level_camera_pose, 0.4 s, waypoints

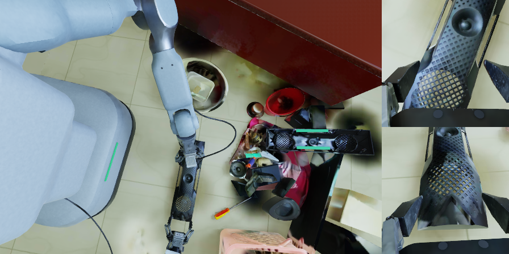R -45 935 -228, 14 62 77, 98 -1 -18, 83. L -2 913 1, 8 88 -48, -98 -2 -19, 86. Camera 1002, 0 98 19, 100 0 0
R489734193514562577598499482083 L499728250508588452402498481086

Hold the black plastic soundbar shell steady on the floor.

R486739193514562577598500482082 L500723273527588462422496437075
